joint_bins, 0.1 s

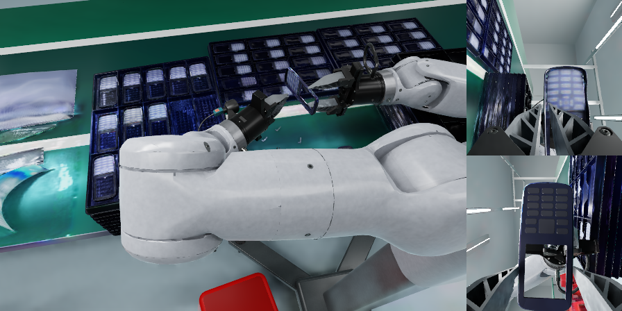R joints -46 -59 20 -104 143 26 -2, 321 194 274, -2 100 0, -1 0 -100, 51. L joints 102 11 -52 -104 -140 27 -61, 345 238 249, 52 -85 -1, 0 -1 100, 8. Camera -125 440 762, 55 -9 -83, -17 -99 -1

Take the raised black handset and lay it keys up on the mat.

128 128 128 128 128 128 128 112 127 138 131 130 125 127 129 22
